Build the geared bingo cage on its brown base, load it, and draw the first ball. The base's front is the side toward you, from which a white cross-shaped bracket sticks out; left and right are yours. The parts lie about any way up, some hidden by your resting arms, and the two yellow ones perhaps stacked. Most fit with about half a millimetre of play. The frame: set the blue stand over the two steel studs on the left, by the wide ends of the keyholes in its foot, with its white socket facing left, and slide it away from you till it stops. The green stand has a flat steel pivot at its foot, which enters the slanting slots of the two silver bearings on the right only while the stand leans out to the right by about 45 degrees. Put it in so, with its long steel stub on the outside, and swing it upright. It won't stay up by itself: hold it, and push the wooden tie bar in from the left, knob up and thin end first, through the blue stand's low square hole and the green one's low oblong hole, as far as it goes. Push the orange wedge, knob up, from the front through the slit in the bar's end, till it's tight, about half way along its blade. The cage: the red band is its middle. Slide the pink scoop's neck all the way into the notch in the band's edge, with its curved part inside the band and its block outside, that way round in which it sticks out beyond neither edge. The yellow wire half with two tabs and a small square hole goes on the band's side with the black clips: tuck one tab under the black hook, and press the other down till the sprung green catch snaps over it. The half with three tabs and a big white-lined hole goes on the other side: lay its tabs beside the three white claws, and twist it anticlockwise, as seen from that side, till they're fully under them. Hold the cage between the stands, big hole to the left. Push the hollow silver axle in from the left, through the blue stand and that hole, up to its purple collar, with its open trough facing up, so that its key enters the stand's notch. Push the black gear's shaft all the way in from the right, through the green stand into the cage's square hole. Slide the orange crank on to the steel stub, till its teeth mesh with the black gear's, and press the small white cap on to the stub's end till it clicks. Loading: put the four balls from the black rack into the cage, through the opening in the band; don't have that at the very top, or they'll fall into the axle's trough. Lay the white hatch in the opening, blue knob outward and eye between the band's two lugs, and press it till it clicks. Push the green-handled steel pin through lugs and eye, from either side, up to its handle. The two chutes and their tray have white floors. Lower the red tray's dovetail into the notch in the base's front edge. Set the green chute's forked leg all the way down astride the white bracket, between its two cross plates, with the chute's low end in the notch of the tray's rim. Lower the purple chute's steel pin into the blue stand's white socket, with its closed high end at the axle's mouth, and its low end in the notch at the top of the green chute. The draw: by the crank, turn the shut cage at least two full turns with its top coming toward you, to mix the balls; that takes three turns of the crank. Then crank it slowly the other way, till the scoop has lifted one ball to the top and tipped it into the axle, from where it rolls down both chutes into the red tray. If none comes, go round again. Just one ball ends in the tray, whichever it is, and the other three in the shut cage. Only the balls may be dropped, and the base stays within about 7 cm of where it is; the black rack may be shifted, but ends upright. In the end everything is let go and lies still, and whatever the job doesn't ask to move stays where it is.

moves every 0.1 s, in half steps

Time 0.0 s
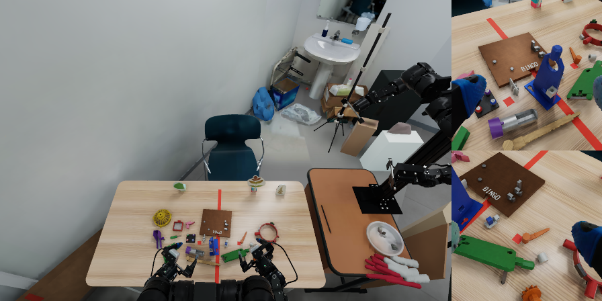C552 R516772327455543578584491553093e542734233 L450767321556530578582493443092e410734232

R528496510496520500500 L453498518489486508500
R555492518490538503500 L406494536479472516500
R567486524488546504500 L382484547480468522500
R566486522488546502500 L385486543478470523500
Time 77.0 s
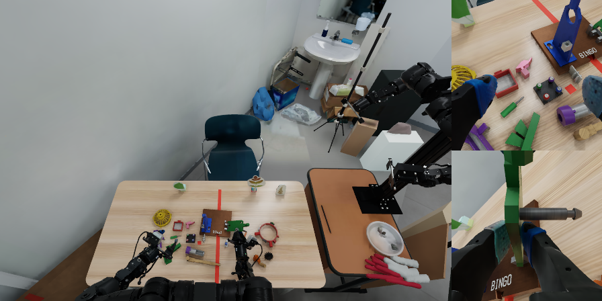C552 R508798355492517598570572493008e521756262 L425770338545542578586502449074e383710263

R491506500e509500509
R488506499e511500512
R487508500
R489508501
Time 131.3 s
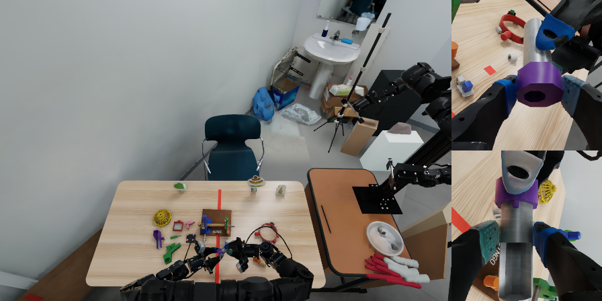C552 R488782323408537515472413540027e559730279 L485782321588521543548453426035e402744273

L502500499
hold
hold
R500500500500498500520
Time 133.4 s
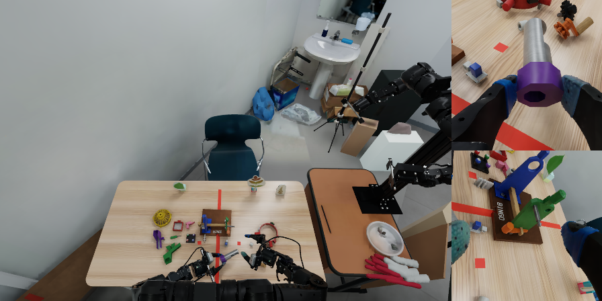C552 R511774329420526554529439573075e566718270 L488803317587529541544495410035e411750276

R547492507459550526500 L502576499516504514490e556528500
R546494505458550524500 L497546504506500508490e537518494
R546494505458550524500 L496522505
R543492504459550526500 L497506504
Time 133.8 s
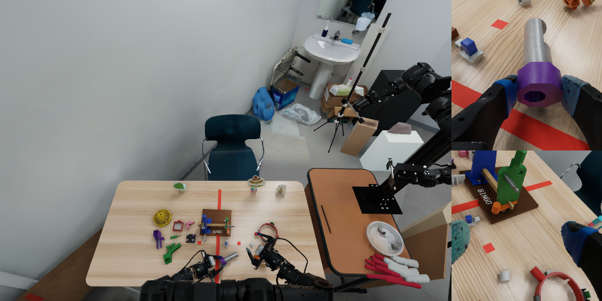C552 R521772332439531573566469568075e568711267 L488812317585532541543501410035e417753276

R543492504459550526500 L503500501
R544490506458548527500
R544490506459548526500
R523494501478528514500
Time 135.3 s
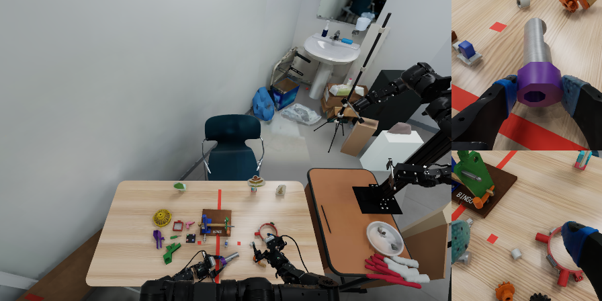C552 R531770334460544581590500544075e569702267 L489812317586530541543501410035e418753276

L500516500
L499512503
L502508499
L502504499
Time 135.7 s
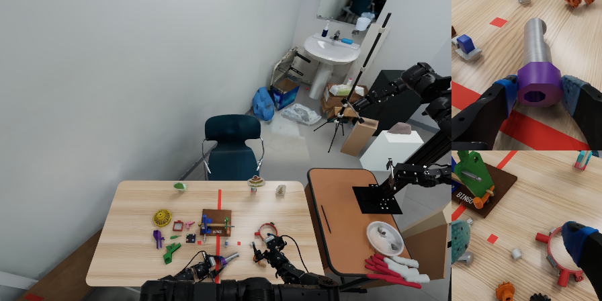C552 R531770334460544581590500544075e569702267 L489814318586530542543502410035e420754277

hold
hold
hold
hold
hold
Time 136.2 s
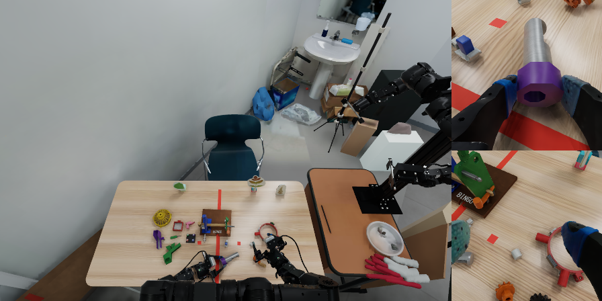C552 R531770334460544581590500544075e569702267 L489814318586530541543502410035e421754277

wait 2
L500502500501500502520
L500500500500500500520
L500500500500500500517
hold
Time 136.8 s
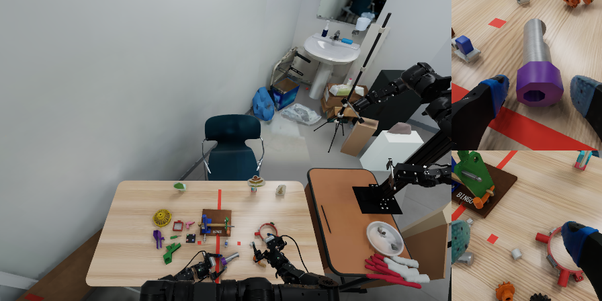C552 R531770334460544581590500544075e569702267 L489814317586530541542502409054e421754277

hold
hold
R526540498478514493460 L475490491
R552580495458528488460 L450482483
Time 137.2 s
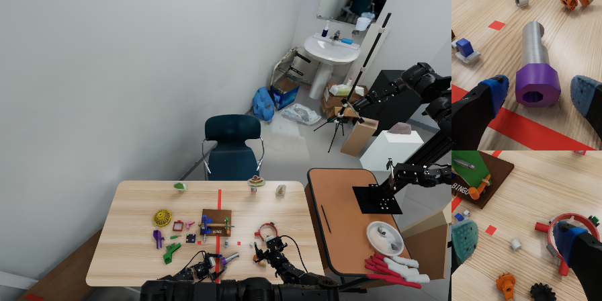C552 R534776333466554577592503538052e569704267 L487812316587529540542502409054e418752276

R562594497452532487467 L418462496499490503500
R564590502456532485486 L404444515497478504500
R565588504456534485495 L406426532498474501521
R565588504456534485500 L410424536496474502521
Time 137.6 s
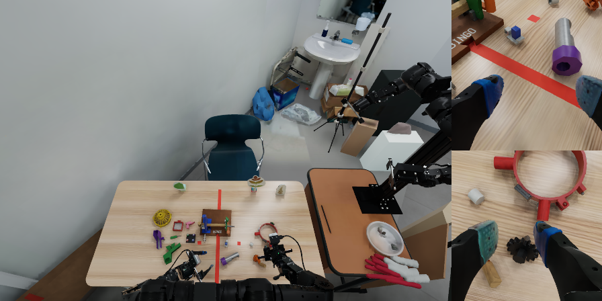C552 R547797331489581558599503515028e567713268 L468802320579533552555501416068e402744270

R546580514472524490500 L410424539497472504511
R526572523486514496500 L409426537498472505500e444434471
R513544516494506497500e480550501 L410426534497474506500e450432474
R509516509e489526492 L409426537496472505500
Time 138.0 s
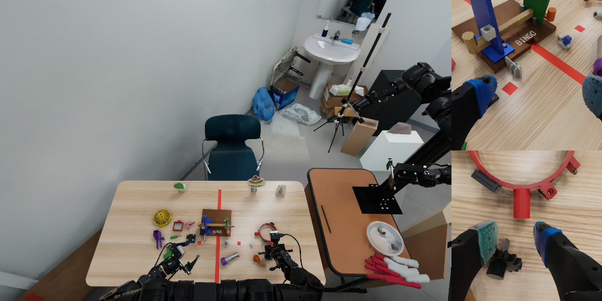C552 R551808334497587550600501506028e564725270 L449788328565538566571500430074e390730265

R507502505 L407426538498472505500
R505504497 L410428536497474506500
L410430536497474506500
L410428536497476506500
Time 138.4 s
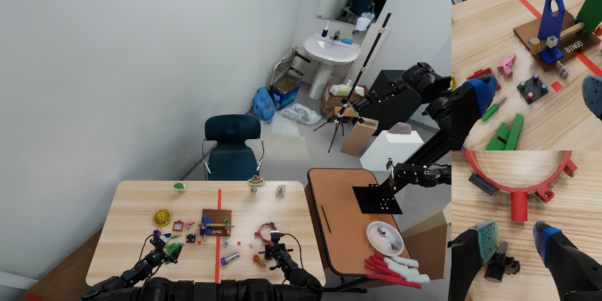C552 R552809334497587550600500505028e563726270 L429774336549542576584500446074e383714266

L449456520498486505500
L486484507
L506500494
L503502496
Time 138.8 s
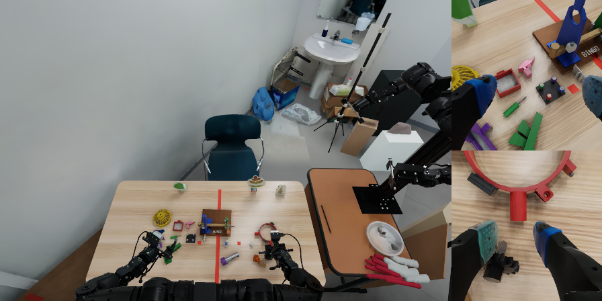C552 R552809334497587550600500505028e563726270 L425770338544543579586503449074e382707267

L503502496
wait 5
R499514507
R499524512
R497522515
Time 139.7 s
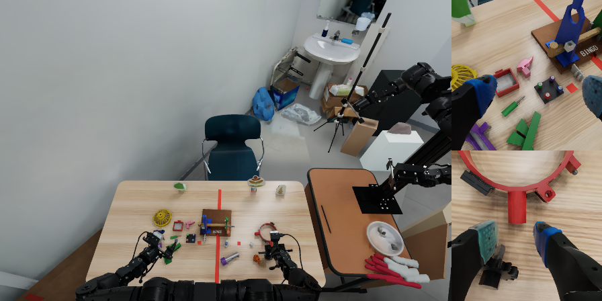C552 R552812335497587549600500505028e562728270 L425770338545543578586503449074e382707267

R499512514
R498508513
R498508513
R498510513
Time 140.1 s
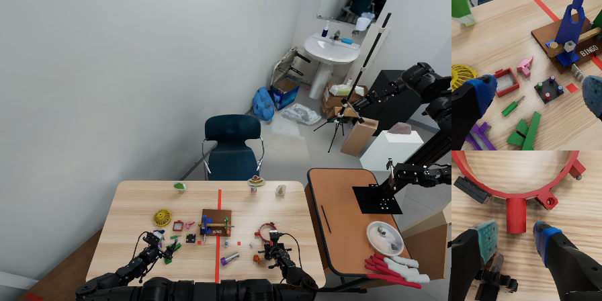C552 R552815336498587549600500505028e560731272 L425770338545543578586503449074e382707267

R499510514
R497510515
R499508514
R498504510503500501472
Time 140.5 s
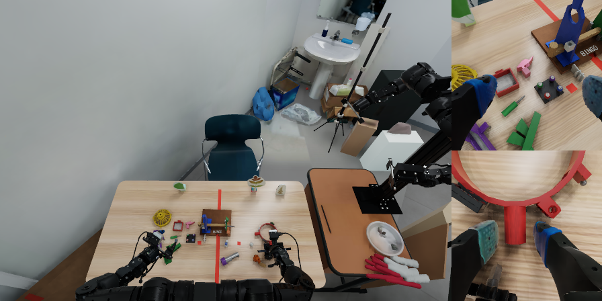C552 R552817338498587549600500505022e559733273 L425770338545543578586503449074e382707267

R499498507503500501472
R498498505503500501485
R498498505503500501485
R498496505503500501486
R497496506
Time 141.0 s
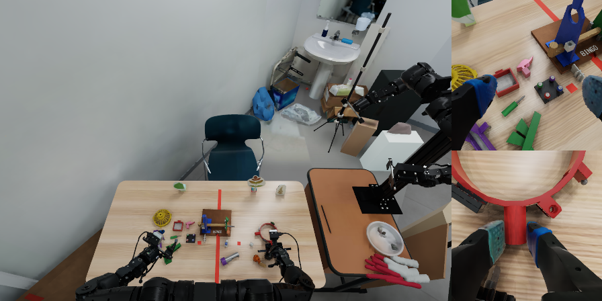C552 R552817338498587550600500505015e559733273 L425770338545543578586503449074e382707267

R497498504
R499498503
R497498504
hold
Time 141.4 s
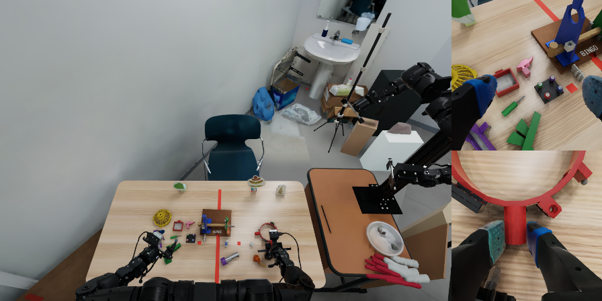C552 R552817338498587550600500505015e559733273 L425770338545543578586503449074e382707267

L482514521494492501462
L465530541488482502462
L454530554488478504475
L453528557491478505493
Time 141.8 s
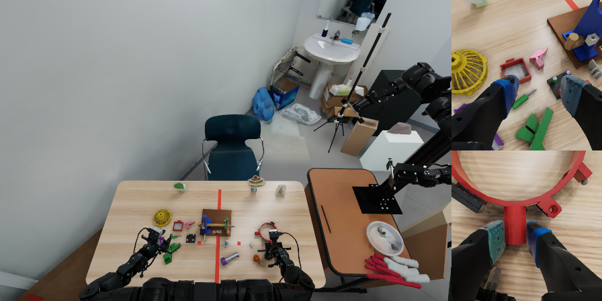C552 R552817338498586550600500505015e559733273 L419776344536551578591500458036e384714267

L453530557489476506500
L455530556488476504500
L453528557490476503500
L449528558488476504500
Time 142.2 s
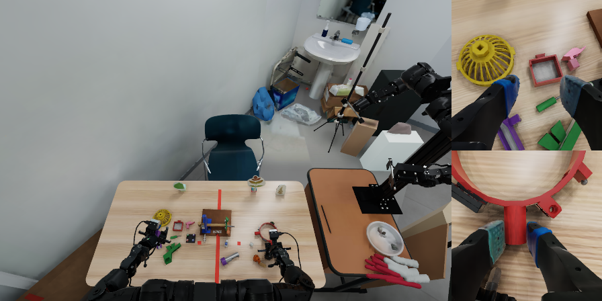C552 R552817338497586550600500505015e559733273 L410783354521560577596500474036e387724270

L452530555488478504500
L452528555488478504500
L457532547488478504500
L463526545491480505500
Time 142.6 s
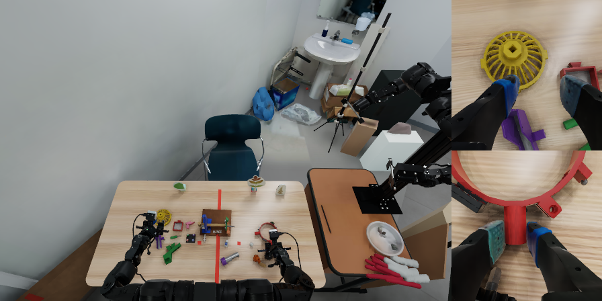C552 R552817338497586550600500505015e559733273 L402790364509566574599501488036e392732277

L470520534492486502500
L479520525495490503500
L487522518496494502500
L496524514
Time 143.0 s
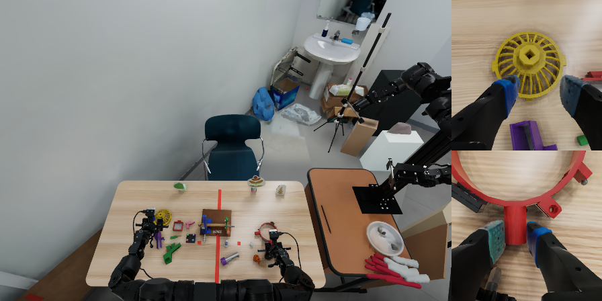C552 R552817338497586550600500505015e559733273 L399794369503569572600502494036e396735282

L496518514
L493512513
L497512511500498500500
L497512511
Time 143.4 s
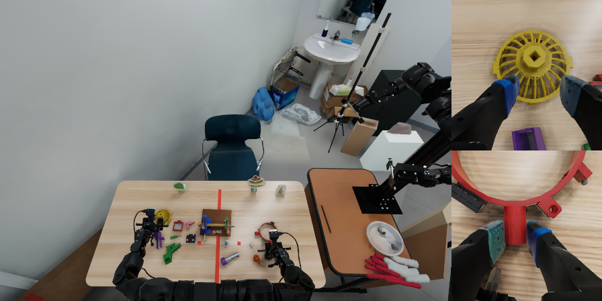C552 R552817338497586550600500505015e559733273 L398797370502570571600502495036e398737285

L498510510
L497504508500498500500
L498502505
L500502504
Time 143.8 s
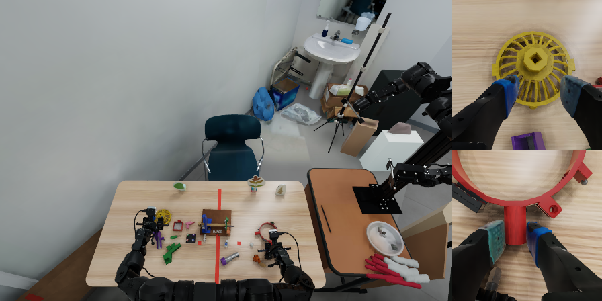C552 R552817338497586550600500505015e559733273 L398798371502570571600502496036e399737286

L500504504
L499500503
hold
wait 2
L499510512
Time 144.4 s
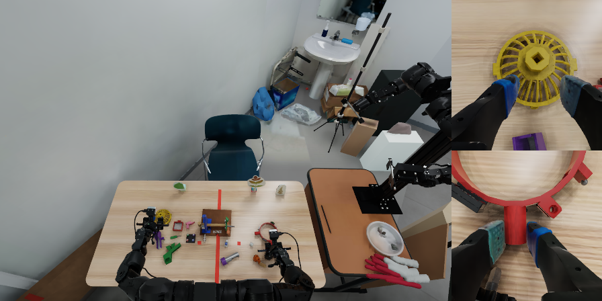C552 R552817338497586550600500505015e559733273 L397799372501570571600502496036e400737287

L503516519
L506518520498500501500
L502512512
L499508512
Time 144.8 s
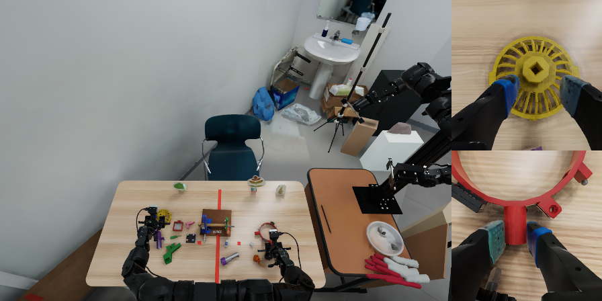C552 R552817338497586550600500505015e559733273 L398802375501570571600503496036e404738292

L501510511
L504510512
L502510512
L502510512501502502500
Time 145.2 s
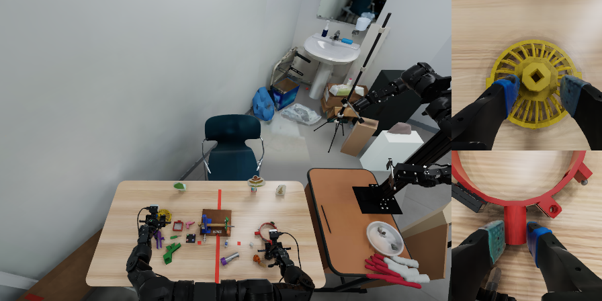C552 R552817338497586550600500505015e559733273 L398804377501570571600503495036e407739295

L500508509
L500504504500500500464
L499500503500500500464
L502500499500500500476
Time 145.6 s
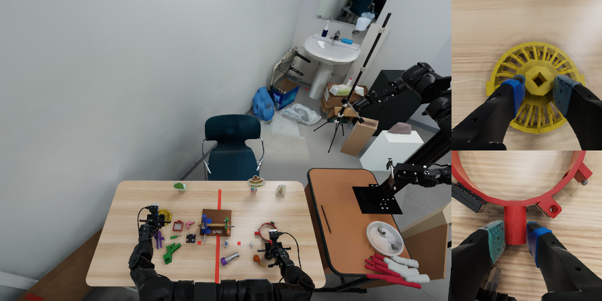C552 R552817338497586550600500505015e559733273 L398804378501570571600503495024e409738298

L503500501500500500476
L502500499500500500476
hold
hold
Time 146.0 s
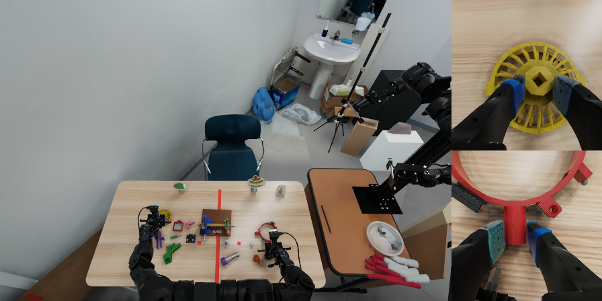C552 R552817338497586550600500505015e559733273 L398804378501570572600503495024e409738297

hold
hold
R500472500 L500478500
R499444498 L500454500
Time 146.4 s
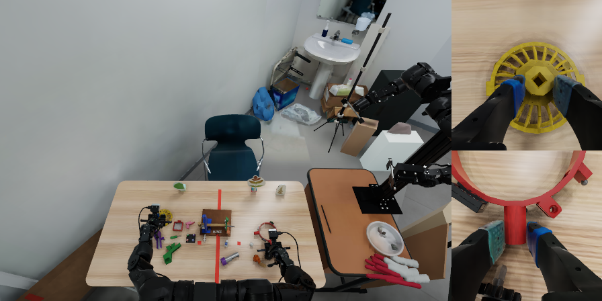C552 R551813339497586550600501505016e560731273 L399803378502571570600503495024e406738295

R478418501503482496490 L509420500504506500490
R450408499503466494490 L521400500510510502490
R428404502504456495490 L555400493520526503490
R425402503506454494490 L584406483525538505490
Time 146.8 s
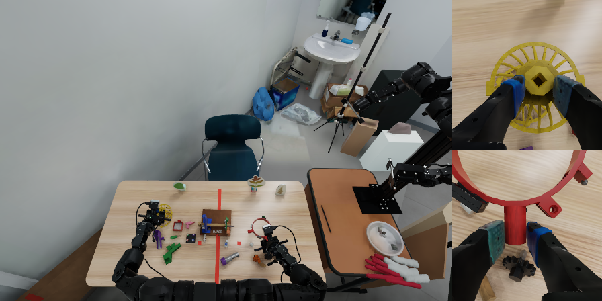C552 R541796338489586550596497528016e565720271 L405785376508565575598506484024e396734286

R426402505508452494490 L594414473525544505490
R424402506508452494490 L593412476528544506490
R427400507508452494490 L589412476526542507490
R426400510508452494490 L592414472524542508490
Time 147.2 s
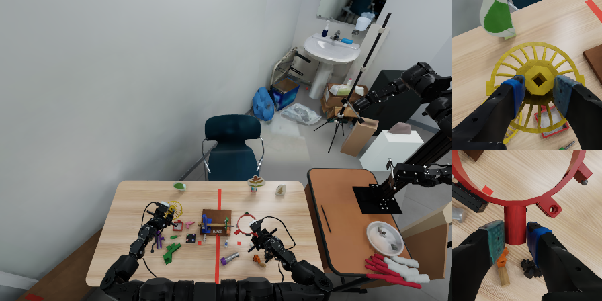C552 R525777339475585546581492558016e567714272 L423768371529552580589515458024e391729280

R428400509510454493490 L590414468523542508490
R426400510510454493490 L590416464518540509490
R423400509511452494490e487532539 L589416460515538510490e494488497
R424398511511452494490e479538554 L589412458513538511490e497494504
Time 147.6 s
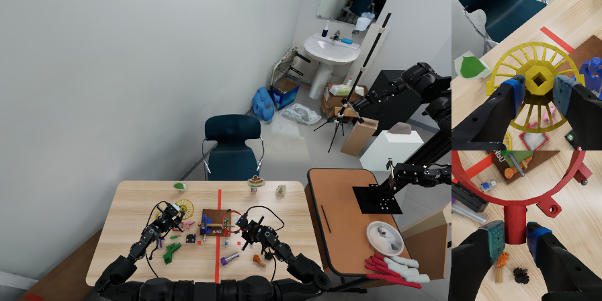C552 R510758340466585540557485581016e566716277 L441753363547547575573526437024e388725279

R455436508508474498490 L589412458513538511490
R486476507505492502490 L586418457513538511490
L589416460513536511490
R504502498 L593418458512536510490
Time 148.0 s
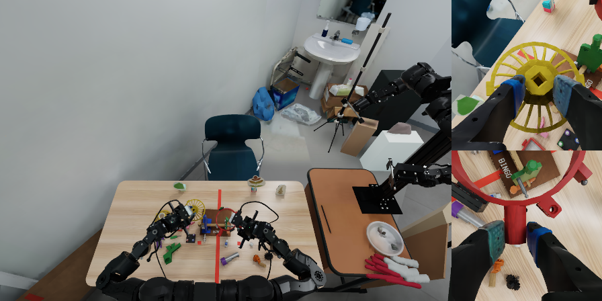C552 R506752341462584540550482585016e564719281 L458738354560548564553537424024e390725284

L606430457506534506490
L609448458497528508490
L617464461490520507490
L617474465485514506490
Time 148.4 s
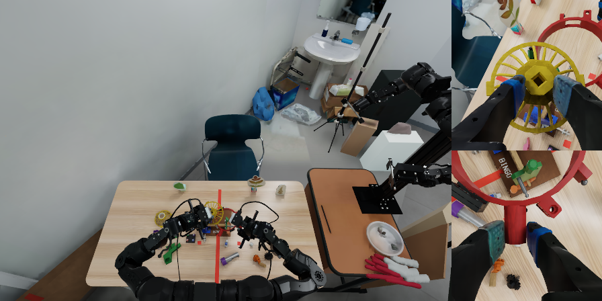C552 R506752340462584540550482585015e564719281 L480729346567554551537535414024e401728300

L598498475484512504490
L572516491488506504490
L536520499493500504490
L516506501
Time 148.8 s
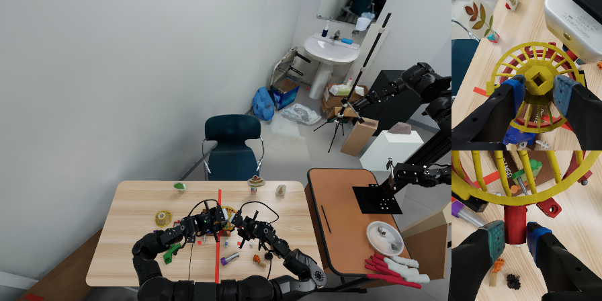C552 R506752340462584539550482585015e564719281 L492732343568559544532529410024e412728309

L504500503
L504498503
hold
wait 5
L495500503497496499490
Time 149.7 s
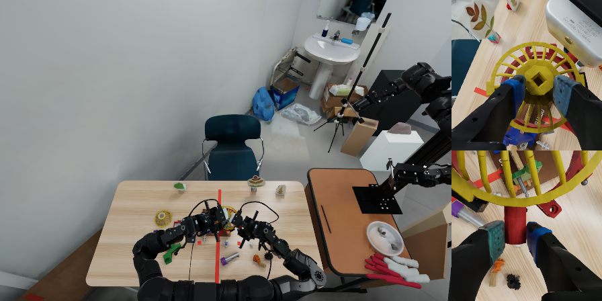C552 R506752340462584539550482585015e564719281 L493731343567559544533529410024e413728309

L489502506494492497490
L491502505496492497490
L495502503497494499490
L496502502
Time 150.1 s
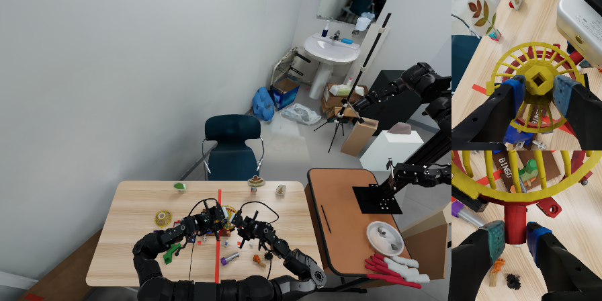C552 R506752340462584539550482585015e564719281 L492731344567559545537526411024e412729309

L496502502
hold
Le491492500
Le491492500
hold
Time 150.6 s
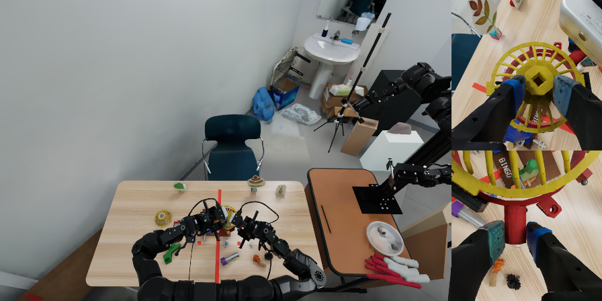C552 R506752340462584539550482585015e564719281 L492732344566559546538526411024e412728309

hold
hold
L500504500
L498510501
L498512501
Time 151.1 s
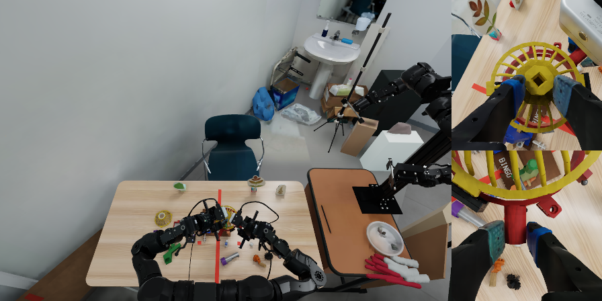C552 R506752340462584539550482585015e564719281 L492732344567559546538526411024e412728309

L498514501
L500512500
L500510500
L498508501
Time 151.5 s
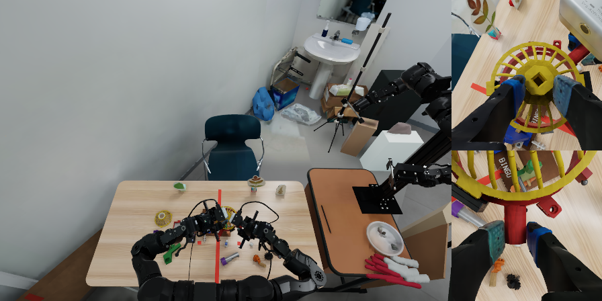C552 R506752340462584539550482585015e564719281 L492733344567559546538526411024e411729308

L499506503
L498506501
L500504500
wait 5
L500506500499500498490
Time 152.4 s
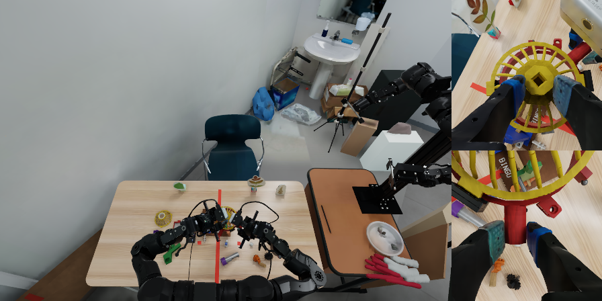C552 R506752340462584539550482585015e564719281 L492734345567559546538526411024e411729308

L502510499
L503510494
L507504487
L506502490
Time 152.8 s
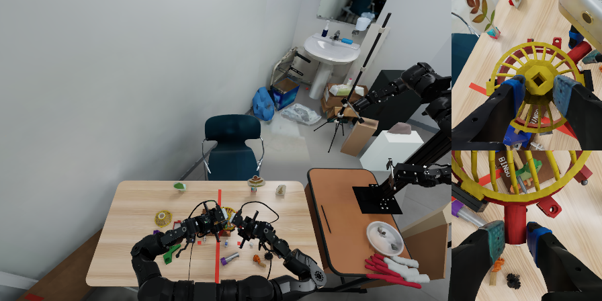C552 R506752340462584539550482585015e564719281 L492736344567558546539526411024e411730307

L503502492
L502502495
L502502495
hold
hold
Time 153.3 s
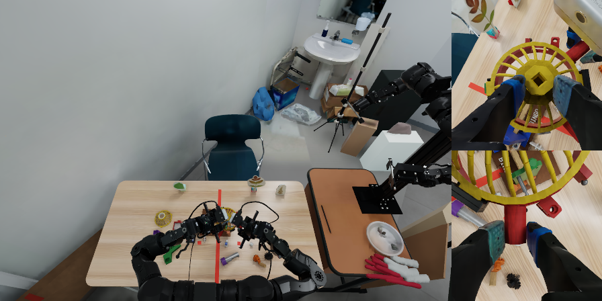C552 R506752340462584539550482585015e564719281 L492736344567559546539526411024e411730307

hold
hold
L501504502492502497490
L499506507485504492490
L498506510484504491490
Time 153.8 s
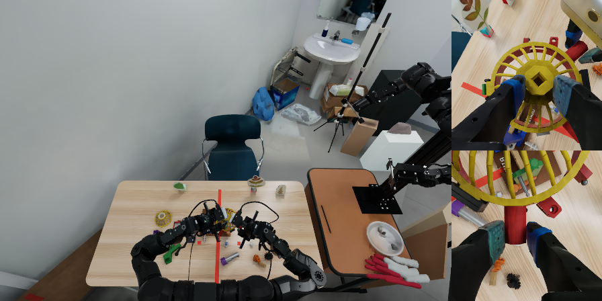C552 R506752340462584539549483585015e564719281 L492736344569560541538520409024e411730307

L499506507484502491490
L500504504486502491490
L500502504489502492490
L502500504493502495490
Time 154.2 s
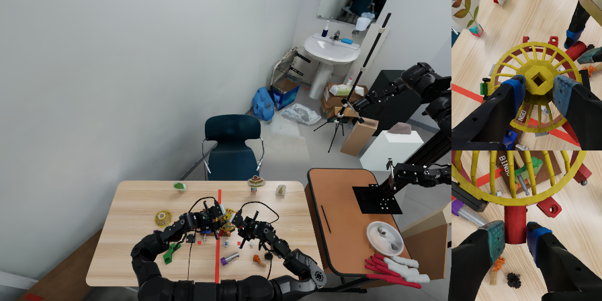C552 R506753340463584539550483585015e564719281 L492738345572560536537511408024e411731307

L501500502494500497490
hold
L501498502497500495490
hold
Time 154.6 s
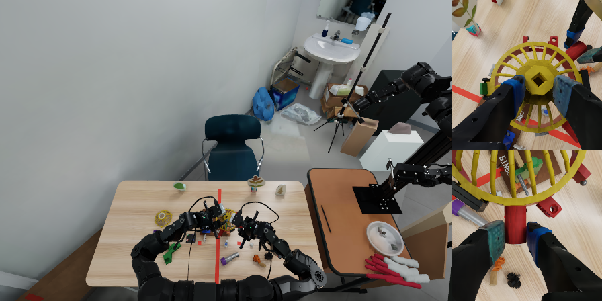C552 R506753340463584539550483585015e564719281 L492738345572560535537509408024e411731307

hold
hold
hold
hold
